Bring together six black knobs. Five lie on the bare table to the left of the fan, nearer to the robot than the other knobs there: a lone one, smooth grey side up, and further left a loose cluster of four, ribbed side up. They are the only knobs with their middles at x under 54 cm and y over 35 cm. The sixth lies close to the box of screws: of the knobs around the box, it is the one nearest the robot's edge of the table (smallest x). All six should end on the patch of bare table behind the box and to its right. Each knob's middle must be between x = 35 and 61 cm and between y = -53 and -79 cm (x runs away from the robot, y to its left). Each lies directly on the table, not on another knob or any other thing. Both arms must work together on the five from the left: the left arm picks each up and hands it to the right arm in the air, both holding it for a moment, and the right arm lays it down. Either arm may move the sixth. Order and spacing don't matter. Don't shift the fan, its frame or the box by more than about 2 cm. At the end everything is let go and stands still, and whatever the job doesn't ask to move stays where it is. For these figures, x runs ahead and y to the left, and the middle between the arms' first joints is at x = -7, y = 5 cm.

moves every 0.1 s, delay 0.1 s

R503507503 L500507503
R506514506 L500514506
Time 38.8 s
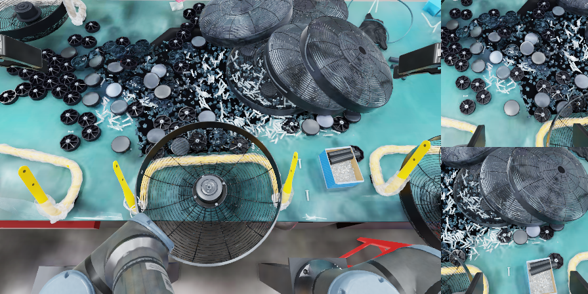C565 R588579323501587550600500498087 L416579325500588548600501499088

R513530512499503501500 L499531514498502501500
R519545517497506502500 L498545520496503501500
R528563523494514504500 L497565527491507502500
R534578527492521505500 L497580532487510504500
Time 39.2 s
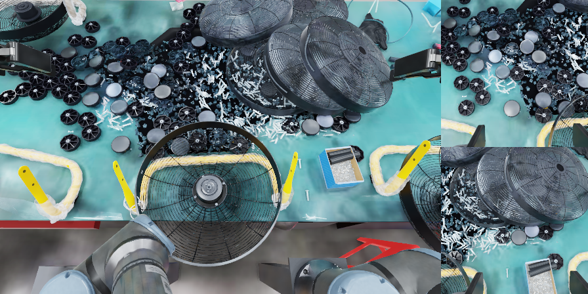C565 R591587326501587549600501495087 L416587328500589546600501497088

R538589529489528507500 L497592535482515505500
R541596529488533508500 L497599536479518507500
R542601526487536508500 L496603535477520507500
R543603524487538508500 L496606534476522508500
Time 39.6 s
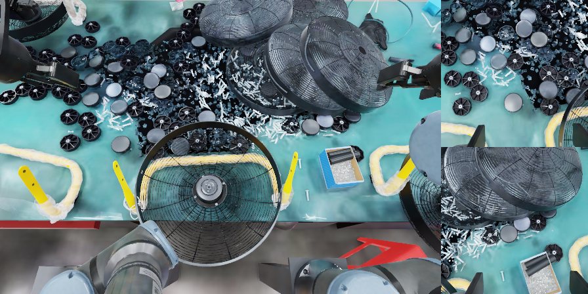C565 R600608334507592539596505471087 L415609337502595532599504484088

R542605520487539508500 L495607531476523508500
R542606518487540508500 L494608528476524509500
R541607513487541508500 L494609525476525509500
R540608510487541508500 L493610522476526509500
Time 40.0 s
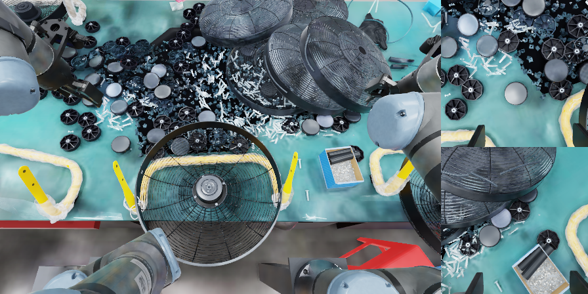C565 R610633339511596526581507441087 L413634344499599512593505465088

R539609504488540507500 L492610518476526509500
R538609500488539507500 L491609515477526509500
R535604495490533505500 L490604510481522508500
R532598491492527504500 L490598506485518507500
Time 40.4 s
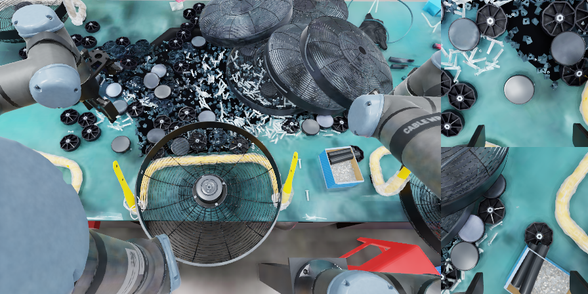C565 R620659341512599512557503418087 L411661349493600493583502445088

R526585489494519503500 L491585502490512505500
R522574487496512502500 L492574498493508503500
R516558488498507501500 L494558496496504501500
R512545489499503500500 L495545496498502500500
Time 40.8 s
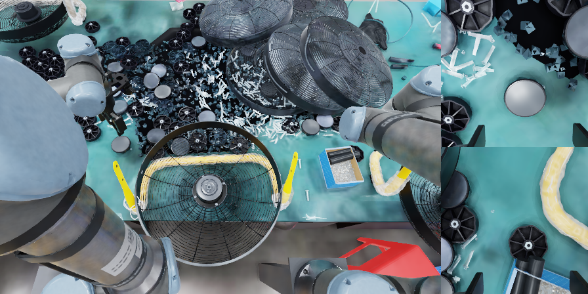C565 R626679339511599506544500410087 L409681349488598486577500437088

R508530492 L497530497
R505519495 L498519498
R503510497 L499510499
R502505498 L499505499
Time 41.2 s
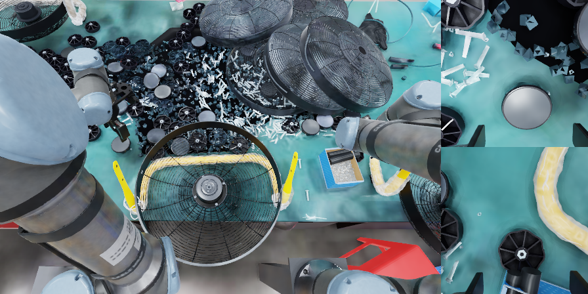C565 R627685337511599506543500410087 L408688348488598485577500436088

R501503499 L499503499
R501502499 L499501500
L500501500
hold
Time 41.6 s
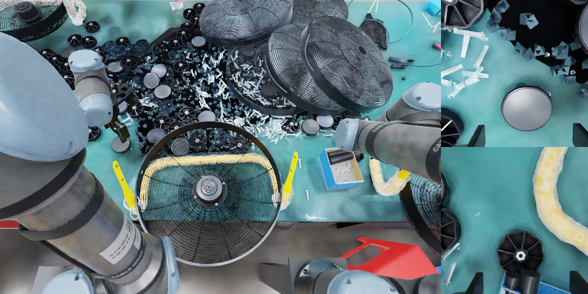C565 R628686337511599505543500410087 L408688348488598485577500436088

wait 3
R500505501 L500504499
R499511502500501500500 L500509498
R500524503500502501500 L499521496
R501535504 L498531494500501501500
R502540504 L496536493
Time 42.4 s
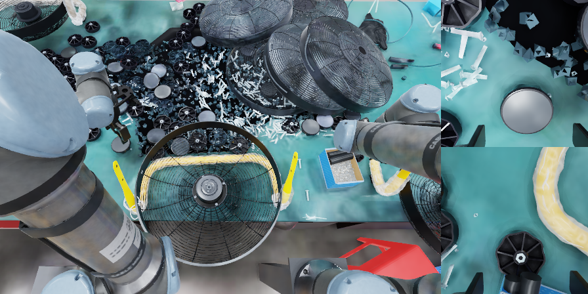C565 R628690337511599505542500409087 L408691348488598485577500436088

R502542503500502500500 L496537493
R502537502 L496532494
R502532502 L496528495
R502525501 L497522496
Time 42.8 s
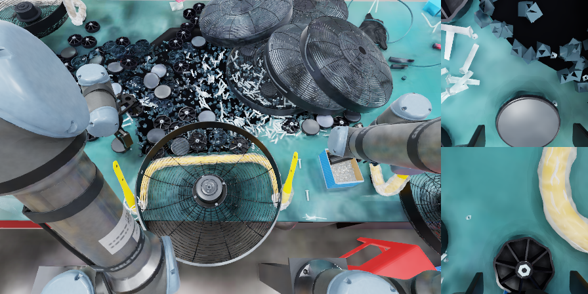C565 R628699338511599505541500409087 L407700346488598485576500436088

R502519501 L497517497
R501513500 L498511498
R501508500 L499507498
R501504500 L499504499
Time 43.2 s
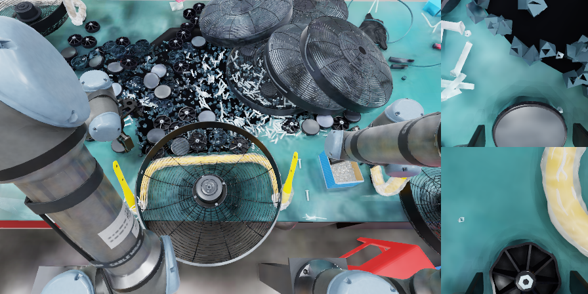C565 R629704338511599505541500409087 L407704346487598485576500435088

L499502499
hold
hold
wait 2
R500500501500500500460 L500500500500500500460
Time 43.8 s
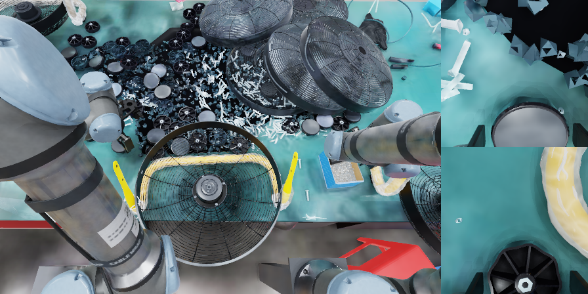C565 R629704338511599505541500409087 L407704345487598485576500435088

R500500501500500500460 L500500500500500500460
R500500501500500500460 L500500500500500500460
hold
R499500500500500500460 L500500500500500500460
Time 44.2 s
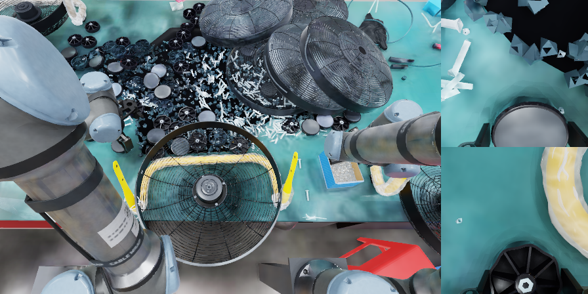C565 R629704338511599505541500409064 L407704345487598485576500435065

R499500500499500501460 L500500500500500500460
R499500500499500501460 L500500500500500500460
R502499504500500501460 L501492501500500500460
R504498508 L503484503
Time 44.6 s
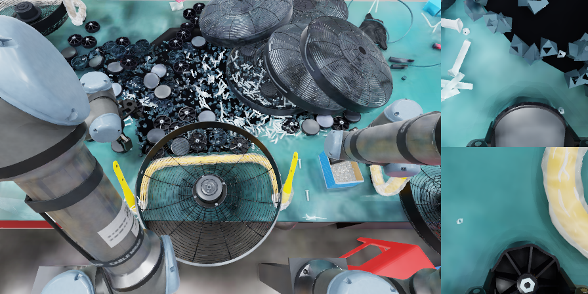C565 R629704338511599504540500409064 L407704345487598485576500435065

R507497515 L506466506
R510495520 L509450510
R512492526 L516431514
R515489530 L522417518
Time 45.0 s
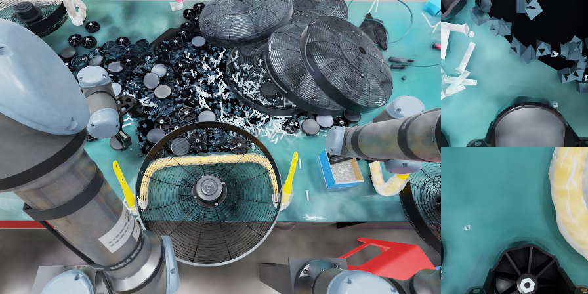C565 R631703342510599505541500409064 L408696347487598485576500435065

R514477529 L530408523497503495490
R513465527 L536403527495507491490
R514448522 L543406531490513482490
R515432520 L548409534486519474490
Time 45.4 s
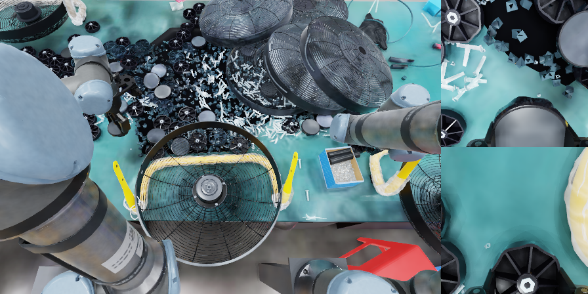C565 R634698349510599504541500409064 L415675353492598482574494433065

R530423522500494500490 L552416536483523466490
R545418525499488500490 L554421537481526461490
R565425531499475501490 L557428539480526457490
R580434536498464502490 L560432540480525454490
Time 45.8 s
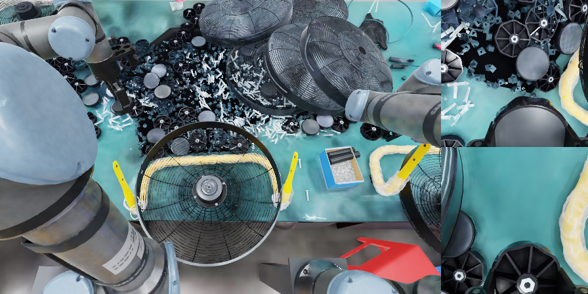C565 R642680355510599504546499411064 L427655362514594468554465423065

R592447541499455502490 L565435542481522452490
R600460544499449502490 L570437543482519450490
R604475547500446502490 L577439542483515449490
R606486550501444501490 L583441541483511449490
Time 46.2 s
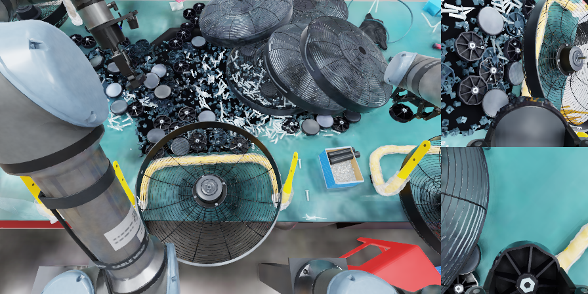C565 R663668365506600506576499435064 L443640372541575449519438424065

R603503553502444501490 L589444536484507449490
R601516557503444500490 L594446532484503450490
R591538558503452499490 L599451523485498453490
R582555558503460499490 L603454516485494455490
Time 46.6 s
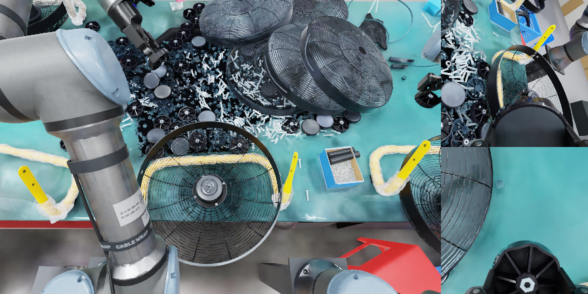C565 R688669379501600510597501476064 L464627381564544437485427433065

R565571551502473499490 L605459506486489460490
R551582545501484500490 L606463499487486464490
R535580533501491500490 L600469492489486472490
R524575524501496500490 L595474486491487479490
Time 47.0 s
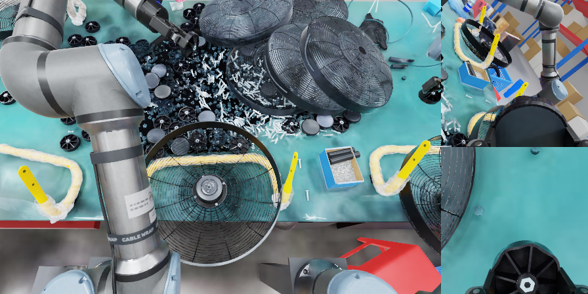C565 R703686392500599511600501497064 L489617382579513440466429439065

R515562515 L582480483494490486490
R509550509 L571482481496493491490
R505537505 L556486482498495495490
R502528502 L544490484499497497490
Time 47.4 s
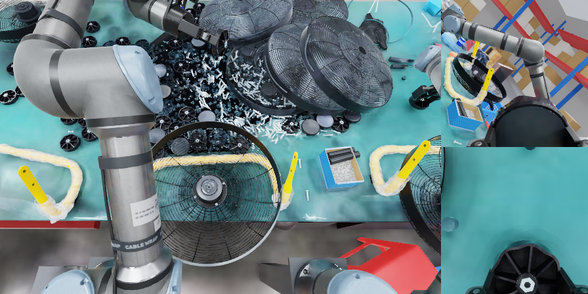C565 R706700395499599512600501499064 L508613379585500447462430440065

R501519501 L529493488
R501512501 L518495492
R501507500 L510496495
R500504500 L505497498
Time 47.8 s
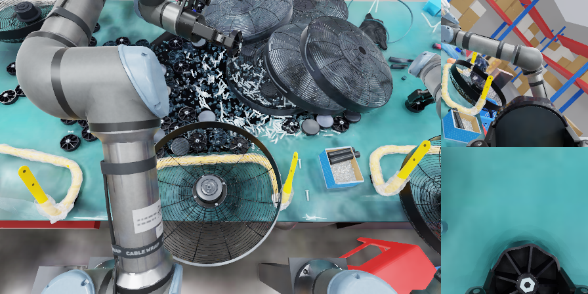C565 R706704395500599512600501499064 L515612376585499448462430440065

L503497499
L502498499
hold
hold
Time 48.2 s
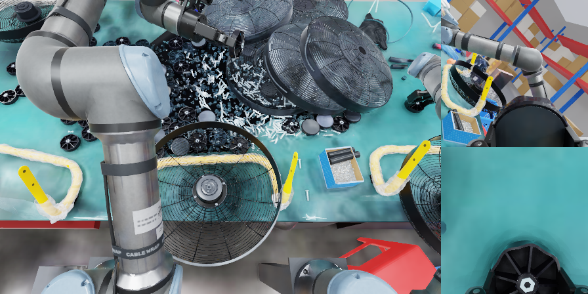C565 R707704396500599512600500499064 L516611376585499448462430439065

hold
hold
hold
R500500499499500500523
R500500499499500500523
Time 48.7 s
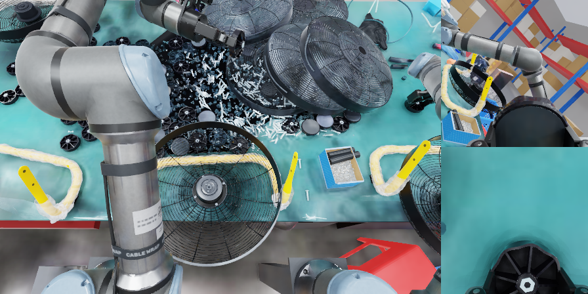C565 R707704396500599512600500499064 L516611376585499448462430439065

R500500499499500500523
R500499499499500500523
R500489500500500500518
R500478501
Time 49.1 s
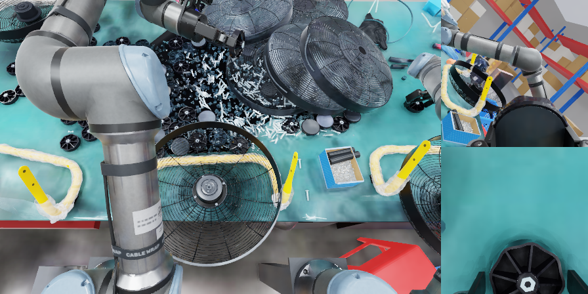C565 R707705395500599511600501499087 L516611376585499448462430439065

R499456501
R498434502
R491413500502501500500
R484398498503503500500
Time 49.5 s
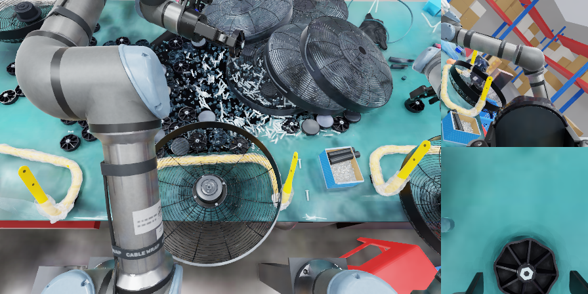C565 R706695395499599511600501499087 L516611376585499448462430439065

R470391494507507502500
R458390490510512504500
R443395486515517507500
R431401483518522510500
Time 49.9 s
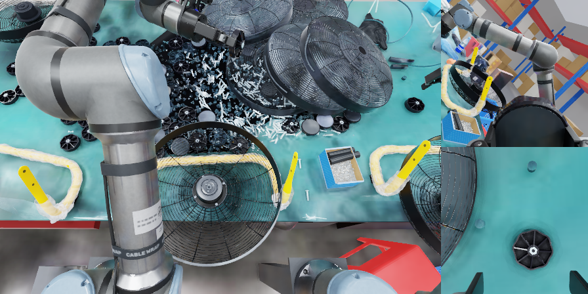C565 R699670393498599517600503492087 L516611376585499448462430439065

R419410480521526515500
R411417478523528519500
R403426475524528523500
R398432474523528527500
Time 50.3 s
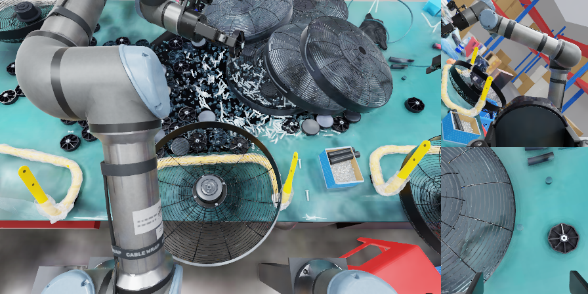C565 R680649389492593535594519472087 L516611376585499448462430439065

R394438472521526531500
R391443471520524534500
R388447471517521537500
R387450471515518539500
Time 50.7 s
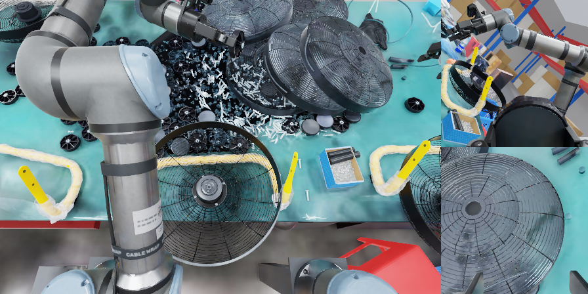C565 R655635382479582554578547459087 L516611376585499448462430439065

R385454472512515541500
R384456472509512542500
R383459473506509544500
R382462474503506545500
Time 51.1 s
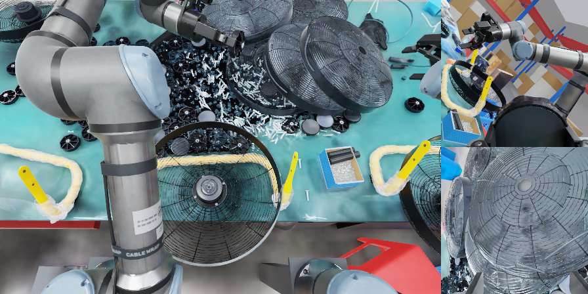C565 R628624376461565565551574456087 L516611376585499448462430439065

R381464476499503545500
R380466477497500545500
R379469480493496545500
R378471481491494544500
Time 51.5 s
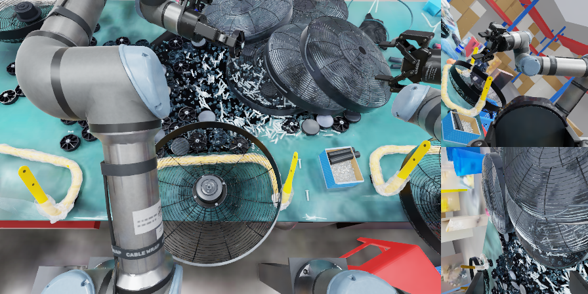C565 R599616371441547566519587454087 L516611376585499448462430439065

R377475485488490543500
R377479487485488542500
R377483492484486537500
R377486496483485533500
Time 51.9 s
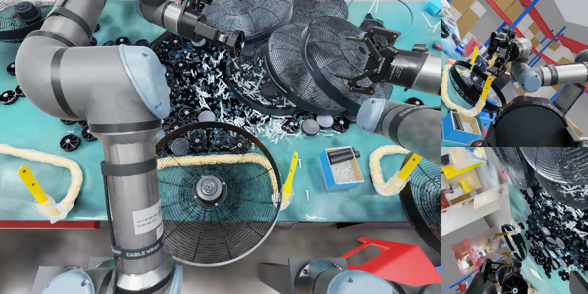C565 R570610368423529557491584446087 L516611376585499448462430439065

R381491502485486526500
R386494508487487521500
R399498512490490514500
R412501515493493510500
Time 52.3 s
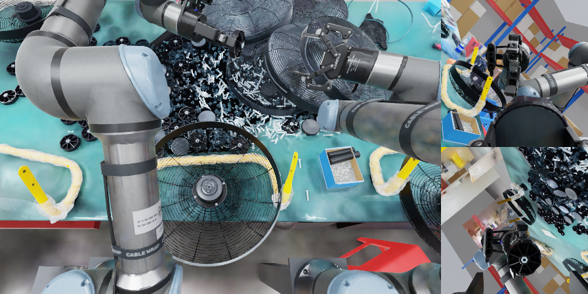C565 R542608369412518544482573434087 L516611376585499448462430439065

R430502515496496506500
R445503514498498504500
R464502510
R478501507
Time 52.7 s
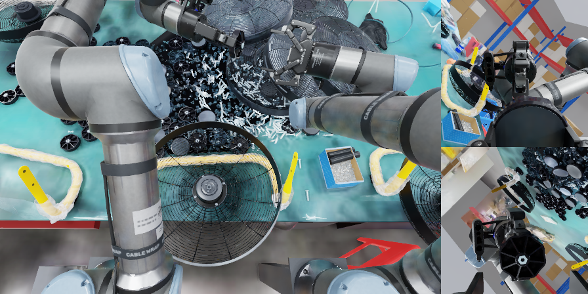C565 R526609372410515541480570431087 L516611376585499448462430439065

R488500504
R494499502
R497499500
R498499500
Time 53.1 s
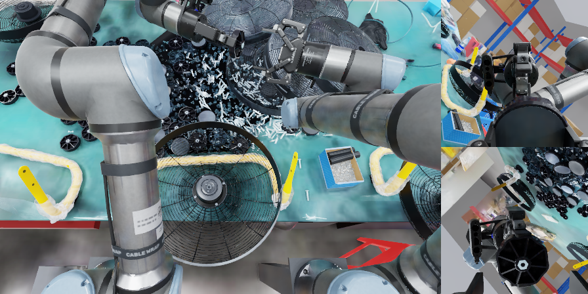C565 R523609373410514541480569431087 L516611376585499448462430439065

hold
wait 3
R494499502
R489499505
R479500509
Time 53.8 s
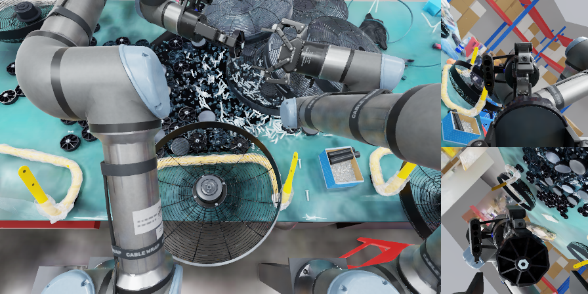C565 R522609373410514541480570431087 L516611376585499448462430439065

R471502513500500499500
R469503513
R471504513
R476504510
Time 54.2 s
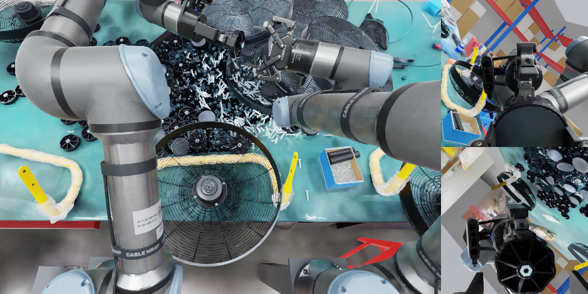C565 R515609376410514541480570431087 L516611376585499448462430439065

R481503508
R487502506
R492502504
R496501502
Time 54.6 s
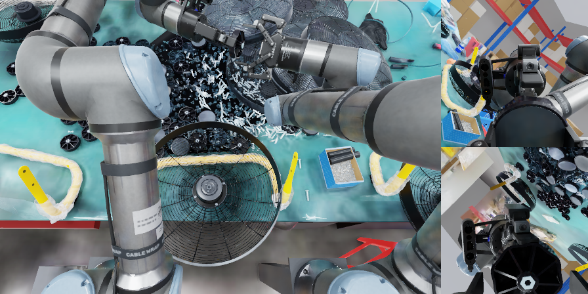C565 R511610378410515541481570431087 L516611376585499448462430439065

R498501501
hold
hold
R500500500501499500460
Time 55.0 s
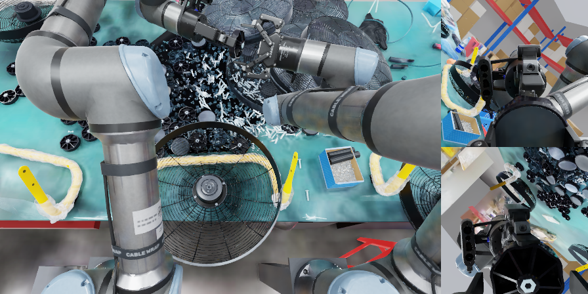C565 R510610378410515541481570431087 L516611376585499448462430439065

R500500500501499500460
R499500500501499500460
hold
R500500501500500500460
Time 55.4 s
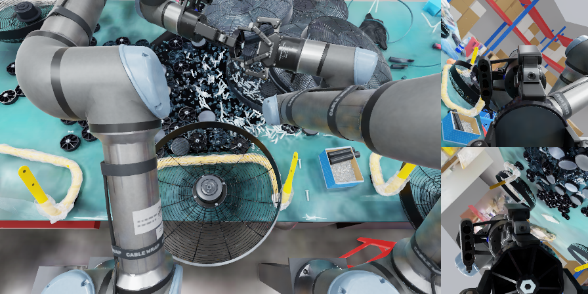C565 R510610378409515540481570431065 L516611376585499448463430439065

R500500501500500500460
R500500501500501500460
R500500500500501500460
R501500500 L500500500500500500522
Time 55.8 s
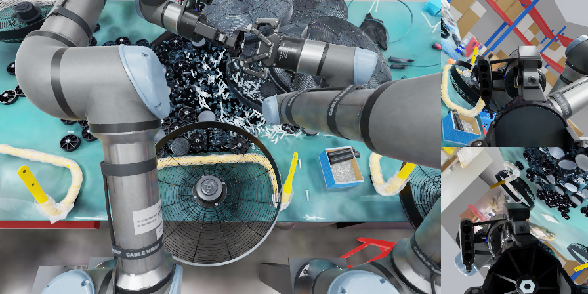C565 R510610378409514540481570431065 L516611376586499448463430439065

L499500500500500500522
R510498496 L492501503500500500522
R519497492 L485502506500500500522
R540495484 L468505510500500500522
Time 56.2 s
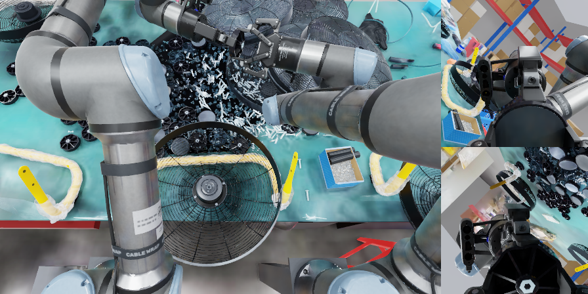C565 R511610378410515540481570432065 L515611376585499448463430439080

R557492476 L454508514499500500507
R578492472502502496490 L435513514500501501500
R594493469504504494490 L420516514501501503500
R607496471507508487490 L408520510504502505500
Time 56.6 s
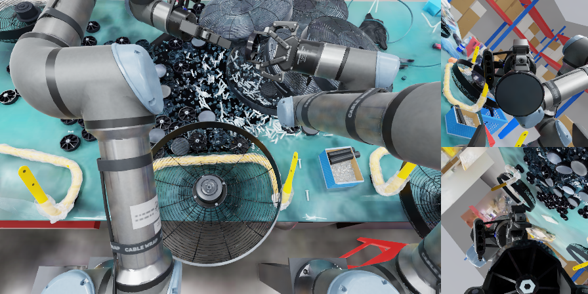C565 R526609373410516541481571432065 L503613379585500448463430439087

R614499473510511482490 L401522507506502508500
R618503478512514474490 L397525501509502512500
R621507482514515468490 L396526497511502515500
R622512487513514462490 L395526492513501520500
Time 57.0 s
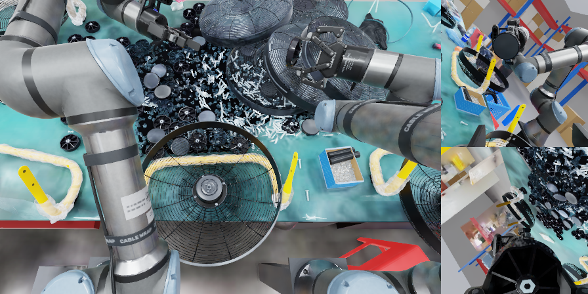C565 R553609368418525551488580441065 L479618380584509447466431436087

R623516491512513458490 L395527489513500523500
R623520495509509455490 L396529486513498526500
R623522498506507453490 L396530484513496529500
R622524501503502452490 L397532482512493531500
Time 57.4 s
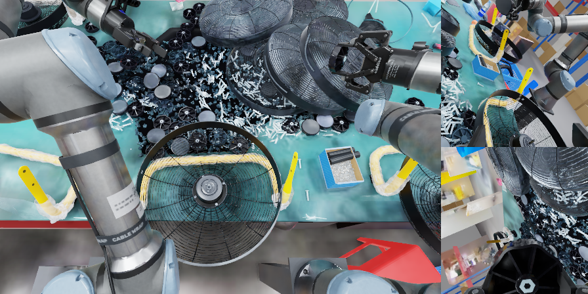C565 R583613367437545563511586450065 L454625377580531449480433428087

R622525503500499451490 L397533480512491533500
R621528505496495452490 L398534478511489535500
R621530507492492453490 L398535477511487536500
R620534509489488455490 L399537476510484538500
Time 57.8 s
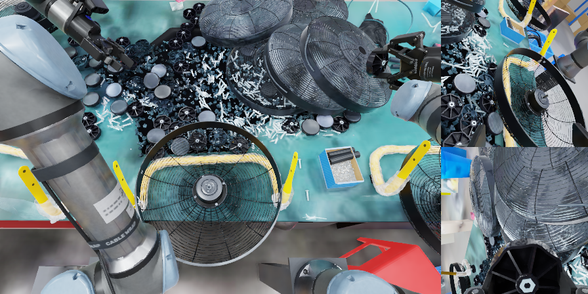C565 R612619370459566563545575450065 L430633372571556459503438421087

R619538510485485457490 L400539475510482538500
R617543511482481460490 L401541474509478539500
R615547511479478462490 L402542473509476540500
R611553511476474466490 L403545472508473540500
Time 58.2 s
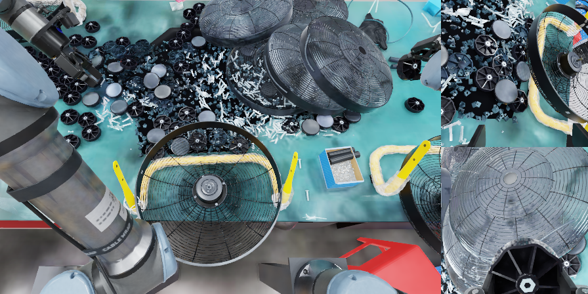C565 R640629373479584550573547451065 L406643366554580474534451420087

R609558511474471469490 L405547471508471541500
R603565511472469474490 L407551470508469540500
R599571511471467478490 L409554470508468539500
R590580511472469484490 L414559470507470535500
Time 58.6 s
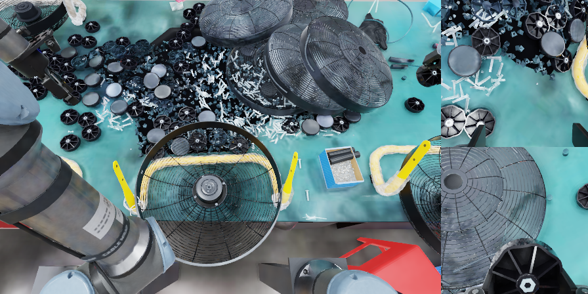C565 R666643377493596527592516464065 L383655360529595489565472429087

R583588510474471488490 L418563470507472531500
R569593508479477493490 L430566473505478524500
R557597506483482496490 L440567476504483518500
R541591504489488498490 L456564481502489511500
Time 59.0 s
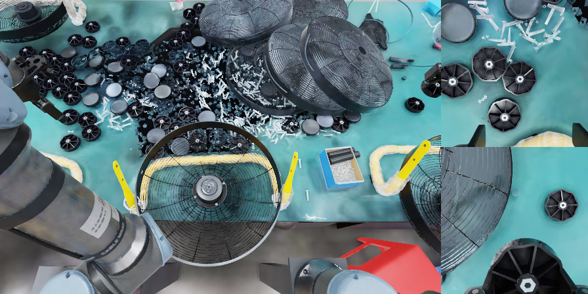C565 R685664380499600507599502484065 L364670353506600498583494445087

R529584502493492499490 L468561485501493507500
R518568501496496499490 L480551490501496503500
R511555500498498499490 L488543493
R506537500 L494529496
